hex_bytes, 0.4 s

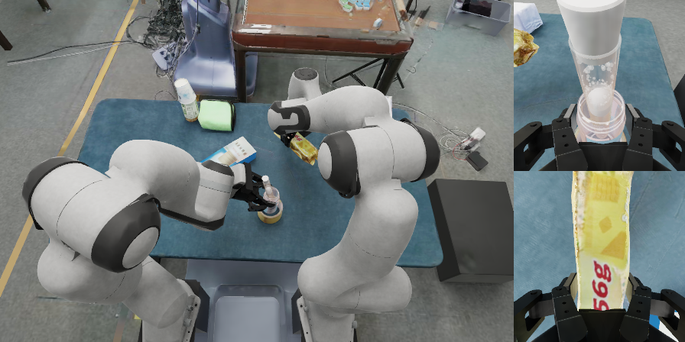R 145 982 712, 0 100 0, -75 0 -66, 52. L 49 956 461, 80 59 7, 8 1 -100, 51. Camera 1107, 0 86 50, 100 -1 0

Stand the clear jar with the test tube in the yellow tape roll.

7FB8027FB8008008006368088037FF80080080088E
